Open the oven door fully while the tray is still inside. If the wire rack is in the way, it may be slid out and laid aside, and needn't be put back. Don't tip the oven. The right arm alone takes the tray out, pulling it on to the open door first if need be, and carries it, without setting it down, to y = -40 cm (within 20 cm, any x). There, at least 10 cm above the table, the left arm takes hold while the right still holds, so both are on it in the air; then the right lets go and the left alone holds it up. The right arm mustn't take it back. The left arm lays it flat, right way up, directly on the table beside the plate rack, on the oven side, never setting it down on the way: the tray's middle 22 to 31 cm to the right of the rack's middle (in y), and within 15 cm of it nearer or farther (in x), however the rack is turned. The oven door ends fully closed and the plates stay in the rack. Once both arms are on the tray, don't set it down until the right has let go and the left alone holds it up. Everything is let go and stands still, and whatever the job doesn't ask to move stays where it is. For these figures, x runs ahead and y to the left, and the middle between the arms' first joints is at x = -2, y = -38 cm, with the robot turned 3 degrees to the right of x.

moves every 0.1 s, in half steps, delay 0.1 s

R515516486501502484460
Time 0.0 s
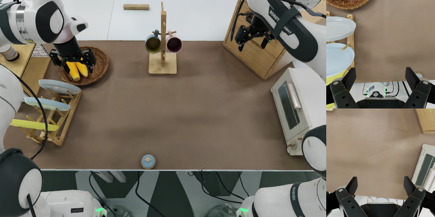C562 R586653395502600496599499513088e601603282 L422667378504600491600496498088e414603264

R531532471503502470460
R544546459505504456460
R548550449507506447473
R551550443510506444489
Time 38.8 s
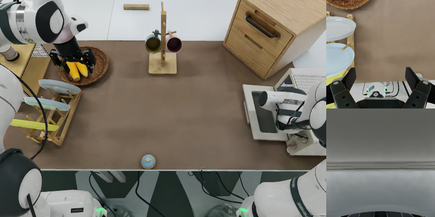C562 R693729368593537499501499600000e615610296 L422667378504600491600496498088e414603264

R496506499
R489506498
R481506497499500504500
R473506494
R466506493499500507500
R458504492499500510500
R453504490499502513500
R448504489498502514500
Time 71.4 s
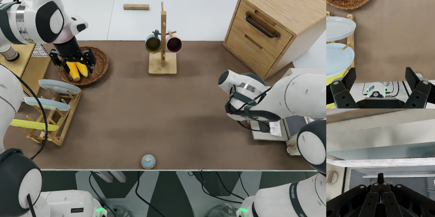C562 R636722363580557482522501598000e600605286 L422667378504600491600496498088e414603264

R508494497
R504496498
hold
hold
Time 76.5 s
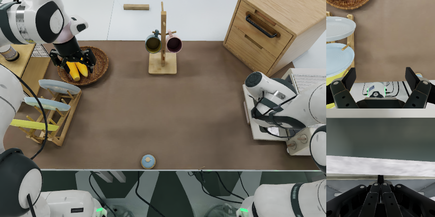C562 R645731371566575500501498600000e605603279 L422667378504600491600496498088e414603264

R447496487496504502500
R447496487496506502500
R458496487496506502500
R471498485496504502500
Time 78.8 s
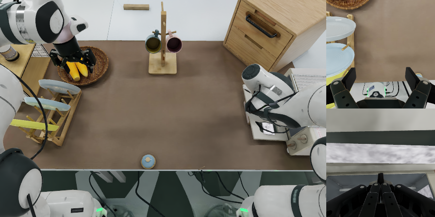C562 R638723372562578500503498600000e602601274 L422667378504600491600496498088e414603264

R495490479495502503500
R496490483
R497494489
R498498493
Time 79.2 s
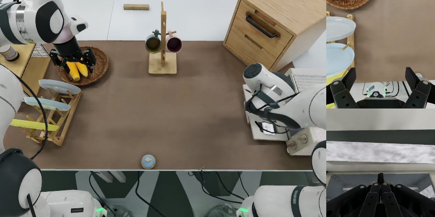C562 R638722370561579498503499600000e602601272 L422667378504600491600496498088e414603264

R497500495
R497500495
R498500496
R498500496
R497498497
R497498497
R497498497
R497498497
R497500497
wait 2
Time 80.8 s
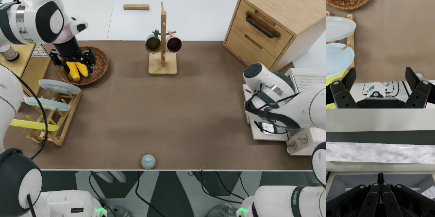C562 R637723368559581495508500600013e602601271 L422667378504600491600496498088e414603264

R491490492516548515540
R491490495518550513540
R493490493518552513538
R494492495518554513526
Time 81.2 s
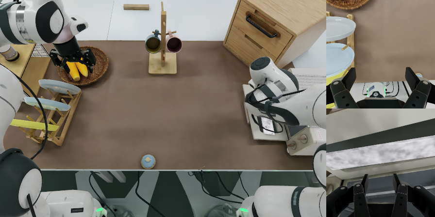C562 R635721365550586488532495595062e602601270 L422667378504600491600496498088e414603264

R495492493518554513513
R497492495516554515500
R498492493516556515500
R498490493516556515500
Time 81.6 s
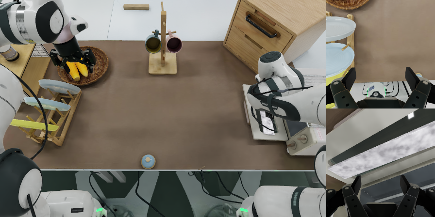C562 R633721363538591483555493583076e603601269 L422667378504600491600496498088e414603264

R500490492518556513500
R500490492518556513500
R501490490516556512500
R501490487515556513500
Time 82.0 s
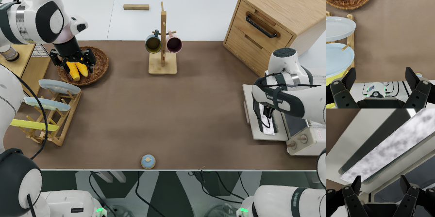C562 R631720362524595482576493565076e603600267 L422667378504600491600496498088e414603264

R502492486515556513500
R502494483515556513500
R503494481515556513500
R500494482516556512500
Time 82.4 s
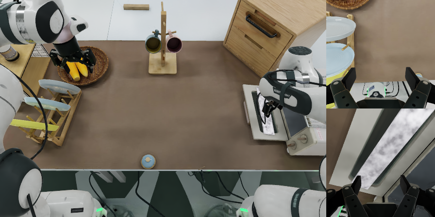C562 R629718360512598484589496546076e603600264 L422667378504600491600496498088e414603264

R502494483516556512500
R502496486516556512500
R504498487519556512500
R505500488518554510500
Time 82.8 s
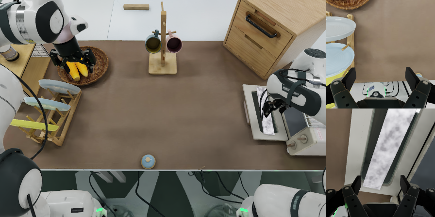C562 R627717357498599489598504518076e603600258 L422667378504600491600496498088e414603264

R505502488518554510500
R506510490515548508500
R507518493513542506500
R510522495510530501500
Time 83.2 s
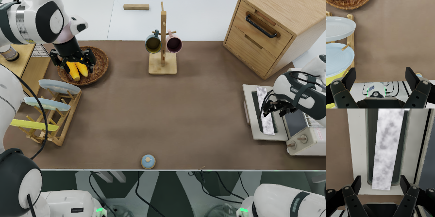C562 R626717356490599496599510499076e602600254 L422667378504600491600496498088e414603264

R513526498505520497500
R513524501504512496500
R513524504503510497500
R513526506501510496500
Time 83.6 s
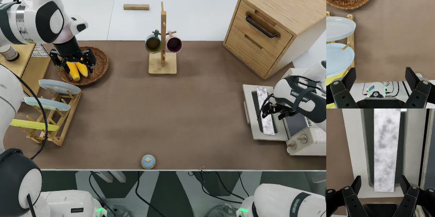C562 R625720355488599499599512492076e602600252 L422667378504600491600496498088e414603264

R513522506501508496500
R515518508501508496500
R513516509501508496500
R515514510501508496500
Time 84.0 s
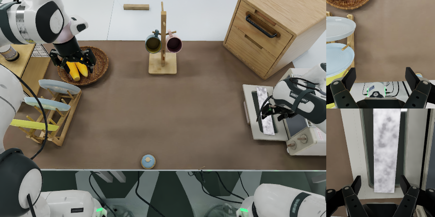C562 R625721354488599499599512492076e602600252 L422667378504600491600496498088e414603264

R515512510501508496500
R515512510501508496500
R515512510501508496500
R515512510501506496500
R515512510501506496500
R513512509501506496500
R513512509501506496500
R513512509501506496500
R513512509501506496500
R513512509501506496500
R513512506500506497500
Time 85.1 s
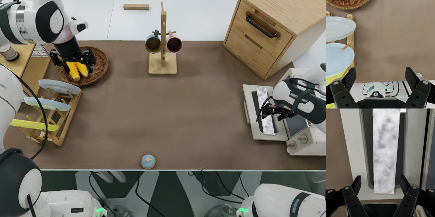C562 R625721355488599501599512491076e602600253 L422667378504600491600496498088e414603264

R512510505498506496500
R509506505
R506502503
R506500503
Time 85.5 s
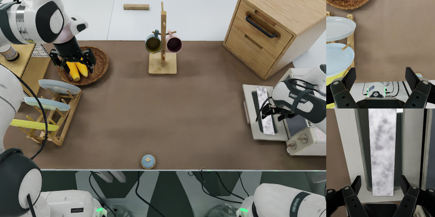C562 R626723355489599501599511489076e602600254 L422667378504600491600496498088e414603264

R506500503
R506500503
R506500503
R507500504
R509500502
R507500501
R506500503
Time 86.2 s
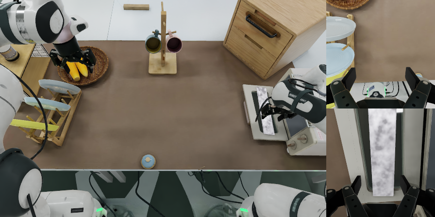C562 R626723355489599501599511489076e602600254 L422667378504600491600496498088e414603264

R506500503
R506500503
R504512501
R504522501
R501532499
R501534496
R500530497
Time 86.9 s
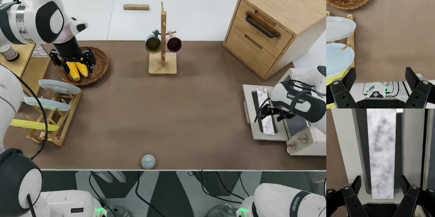C562 R626726355489599501599511488076e602600256 L422667378504600491600496498088e414603264

R500520497
R499516499
R499516499
R499518499
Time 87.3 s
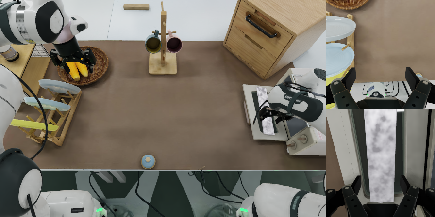C562 R626729355490599500599510488076e603600258 L422667378504600491600496498088e414603264

R497520497
R496514499
R496510499
R497504500501498501460
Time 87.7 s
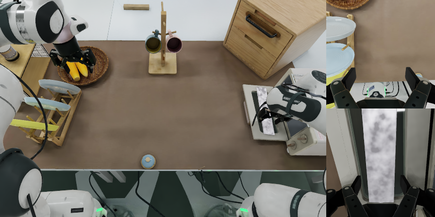C562 R626731355490600500599510488076e603600259 L422667378504600491600496498088e414603264

R497502500501498501460
R497500500501498501460
R497500500501498501460
R496498496499498501460
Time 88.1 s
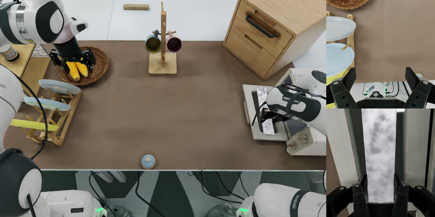C562 R626731355490600500599510488052e603600259 L422667378504600491600496498088e414603264

R496498496499498501460
R496498496499498501460
R496498496
R496498496
R496498496
R496498496
R496498496
R496498496
R496498496
R497498497
R497498497
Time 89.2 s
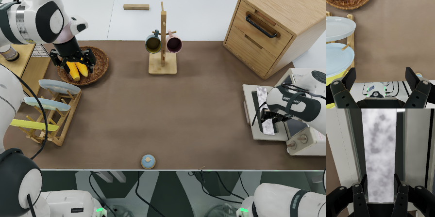C562 R626731355490600500599510489052e603600259 L422667378504600491600496498088e414603264

R497498497
R497498497
R497498497
R497498497
R497498497
R497498500
hold
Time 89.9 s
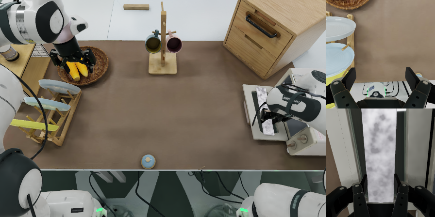C562 R626731355490599500599510489052e603600259 L422667378504600491600496498088e414603264

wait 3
R493470502
R487444502
R472424504503498500490
R462414506505496497490
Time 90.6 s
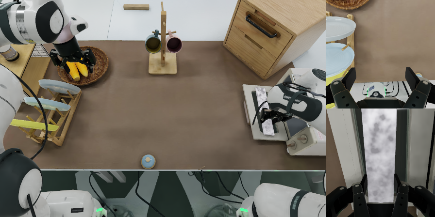C562 R625728354489599498599511490052e603600257 L422667378504600491600496498088e414603264

R444426506507490495490 L530504500501490501500
R429442504507486495490 L559506499501478501500
R427456504505486494490 L582510501503470503500
R421466504504484496490 L598512502503466503500
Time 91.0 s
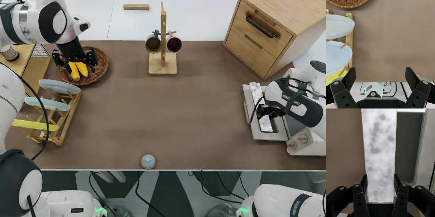C562 R615718354489599498599511499052e600601249 L425667378504600492600497503088e415603264

R418472505504484496490 L599516503504464501500
R418474505504482496490 L595518505504464501500
R417474506505482494490 L595520505504464501500
R415472508507482495490 L597520506504462501500
